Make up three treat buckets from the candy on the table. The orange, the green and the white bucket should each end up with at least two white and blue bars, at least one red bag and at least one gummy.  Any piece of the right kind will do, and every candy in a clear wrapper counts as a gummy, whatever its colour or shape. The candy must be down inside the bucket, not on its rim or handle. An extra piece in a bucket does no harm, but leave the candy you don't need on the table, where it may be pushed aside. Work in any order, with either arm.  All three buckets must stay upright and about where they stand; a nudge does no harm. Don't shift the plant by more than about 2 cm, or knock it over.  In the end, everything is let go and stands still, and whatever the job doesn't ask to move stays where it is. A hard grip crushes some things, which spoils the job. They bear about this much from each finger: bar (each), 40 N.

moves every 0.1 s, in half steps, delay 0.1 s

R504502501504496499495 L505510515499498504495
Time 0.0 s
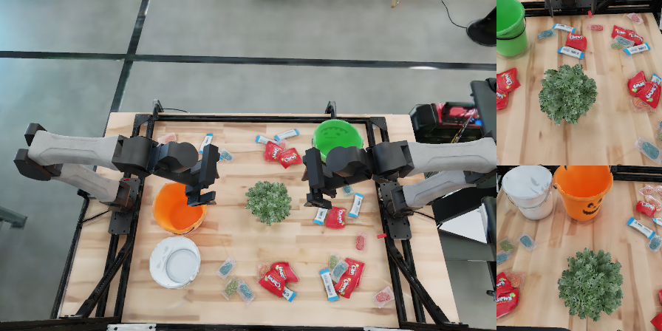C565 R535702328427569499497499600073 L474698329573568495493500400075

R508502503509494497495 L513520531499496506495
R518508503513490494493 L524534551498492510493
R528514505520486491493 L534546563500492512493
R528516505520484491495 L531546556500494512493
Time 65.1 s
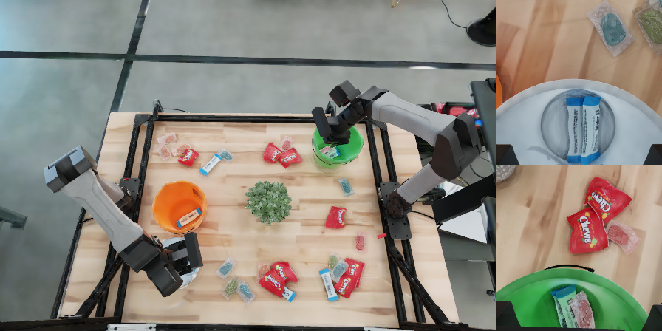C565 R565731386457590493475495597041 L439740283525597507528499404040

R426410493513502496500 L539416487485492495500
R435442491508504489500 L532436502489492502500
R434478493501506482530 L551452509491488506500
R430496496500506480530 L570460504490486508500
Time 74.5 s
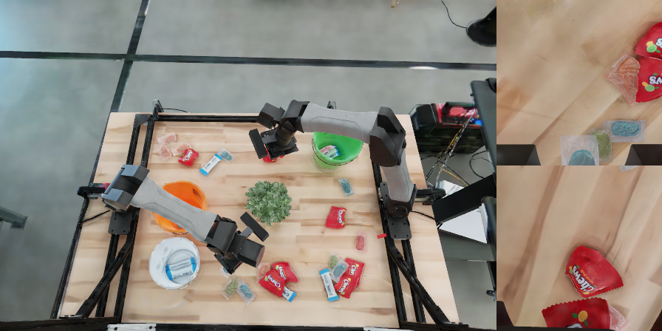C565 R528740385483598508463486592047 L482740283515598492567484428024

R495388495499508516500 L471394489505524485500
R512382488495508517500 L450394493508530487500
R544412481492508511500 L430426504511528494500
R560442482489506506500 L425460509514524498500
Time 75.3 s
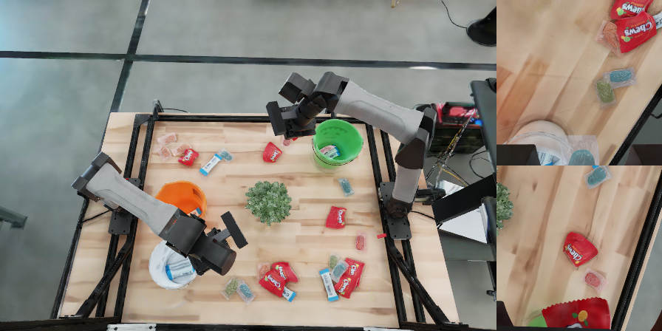C565 R538710384471595509473482594047 L465719282519598496548487413024

R593534480481498495500 L409534521517518505500
R572524482486496498500 L428526518514514502500
R568530485486494502500 L436532515512514500500
R569544488485494503500 L432544517514514498500
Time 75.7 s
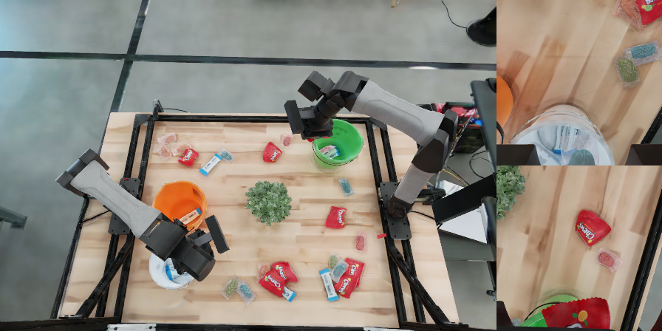C565 R550711383471595506476486596047 L453721284518598501541494409024

R579554488482494501500 L422554517516516499500
R577564487480494500500 L432564518518514499500
R570572486480492500500 L448572521516510499500
R564576483478492498500 L457574525516508501500
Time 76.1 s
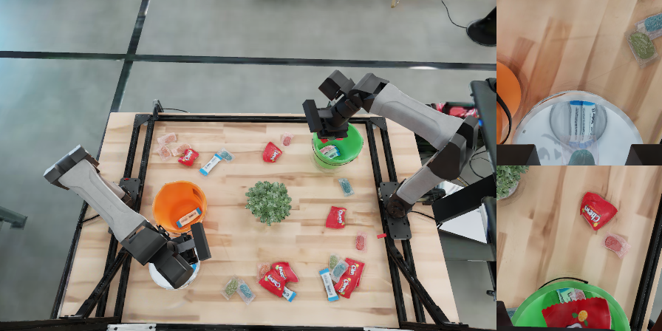C565 R563717384467594502479490597047 L442729285520598506530500404024

R555588477477492494500 L470574521514502502500
R545594473477492494500 L483570515508500501500
R538590470477492492500 L490564510
R529592473479492492500 L492566509504498501500
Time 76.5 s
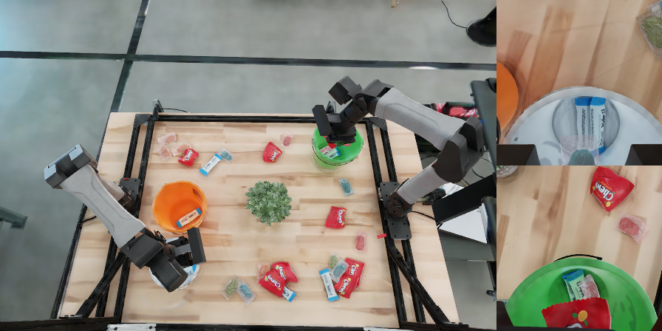C565 R571728383468595495479498598047 L440737286522597508527502404024

R516596476483492495500 L495570505504498501500
R510596479487492496500 L500564500502498500500
R509592481487494494500 L498558498502498500500
R504580489489494496500 L493544503504498503514
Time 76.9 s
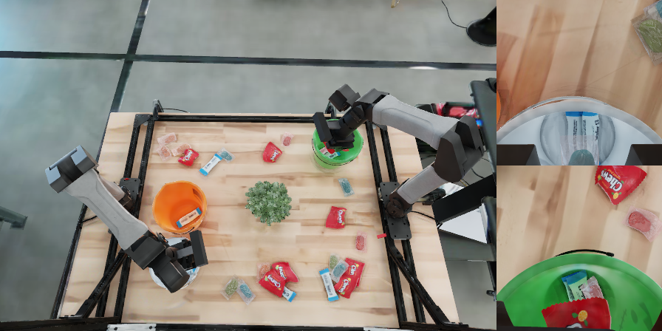C565 R570736384465594496478496597047 L442743283527596504527497404024

R499568494492496497500 L488534510505498505512
R506556487490496496514 L485532514507498507507
R514548478487496492510 L485530514507498507500
R519544473484496489505 L493512505504498503500
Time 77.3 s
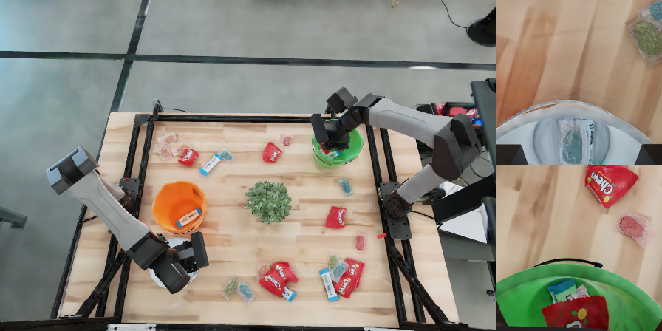C565 R568739386463593499478492597056 L443743283527596503527496404034

R517542474485496491500 L500494498498498500500
R511526482487496494500 L510466492496496497500
R504512489490496496500 L517438485493496493500
R501502494492496499500 L524426478488496488500
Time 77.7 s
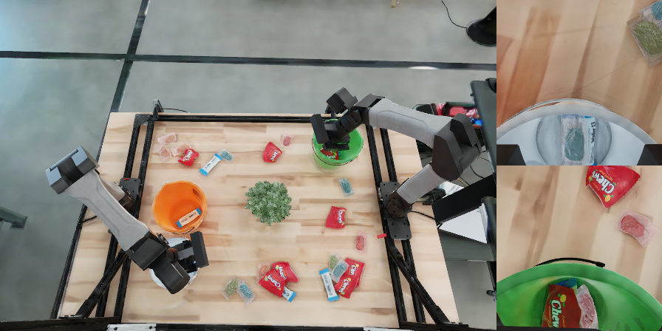C565 R569740386463593499478493597055 L443741283527596504527497404035

R491462505497496504500 L529406499490490488500
R484428511503496507500 L528394525495484493500
R495398491500502514500 L529398564500478498500
R512384468495510519500 L532408595504474499500
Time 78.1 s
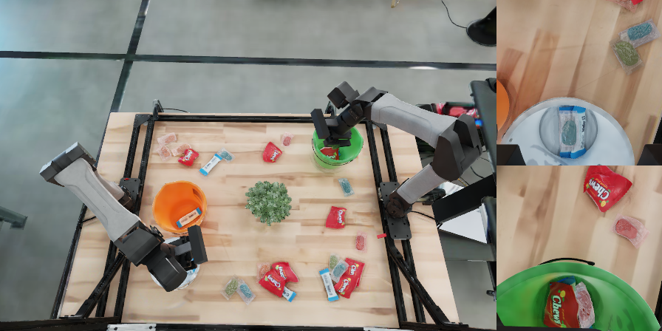C565 R568731387462593499478492597055 L446725284529596502530493405035

R526410442488512520500 L520442603506478503515
R526442433484514520500 L514468594506484503515
R530470424479512515500 L505484586505490507506
R526492435478510508500 L501490565503494507500
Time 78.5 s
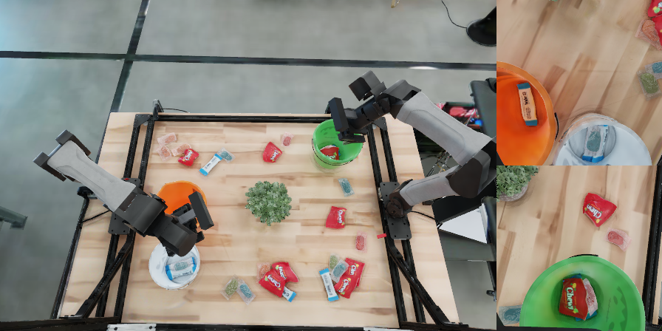C565 R573712379450587503486489598055 L449714302527596510544497410050

R529508428478510508518 L503492565499494504500
R533522418476510508518 L506494568497492504500
R539524405476512510507 L504496582497490506500
R530520422479510506500 L499502565499494508500
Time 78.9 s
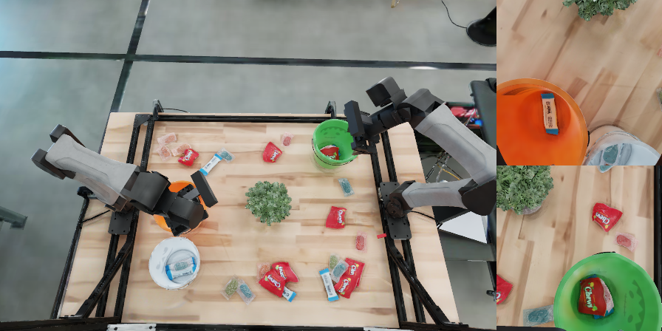C565 R577709370444583503491490599075 L451711312526596512549497413050

R527520426480510509500 L499506563497496508500
R525522425482510511500 L502510567497496506500
R529522414481510515500 L504510580495492505500
R526520421482508511500 L504514582495492505500
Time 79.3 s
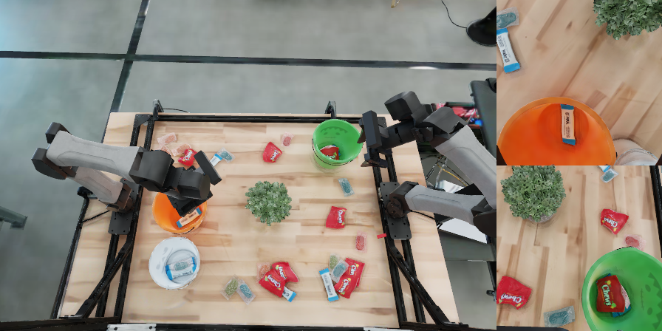C565 R582707360437577506498490599074 L452710325524596513555498417050

R522526433479506506500 L506522582495492505500
R518532442476504500500 L507526578493494505500
R512534457476500496500 L501538575495494507500
R505532472481498495500 L499550573494494511500
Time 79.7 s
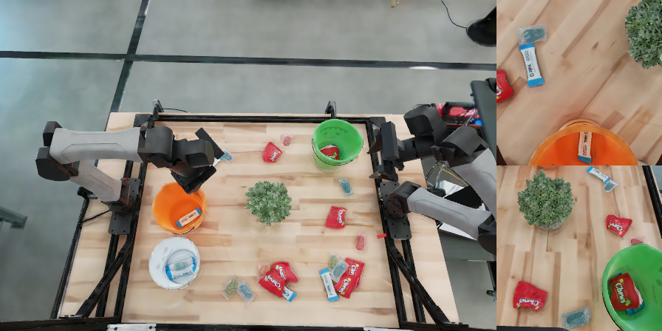C565 R586706351431572509504491600074 L454710340524596515562496422050

R501532484483498493500 L496560570491494515500
R500534486483496491500 L492574568491494517500
R500534486483496491500 L489580563491494517500
R500534486483496491500 L486580556491494517500
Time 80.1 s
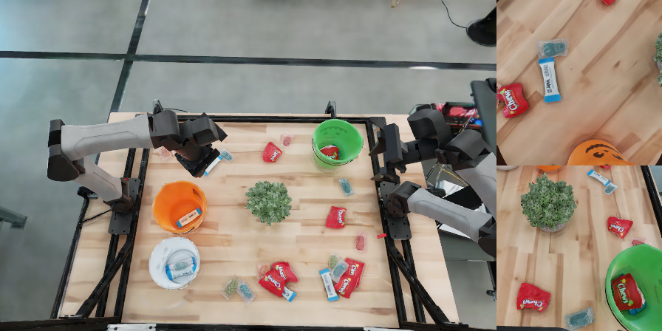C565 R586706349430571509504492600074 L455715353522596515568496426050

R500526490485498493500 L487586552493494517500
R499514494490498496500 L487592552493494515500
R499506496 L483594548493494517500
L481594541493494515500
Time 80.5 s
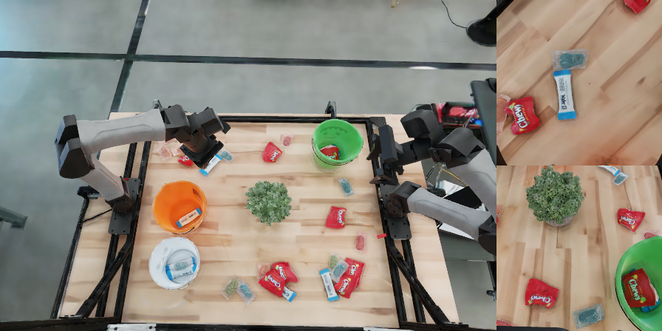C565 R586709348432574503503498600074 L456725363518597516571499430050

L484588532494496511500
L486580522494496511500
L483568513494496511500
L490560510495498507500
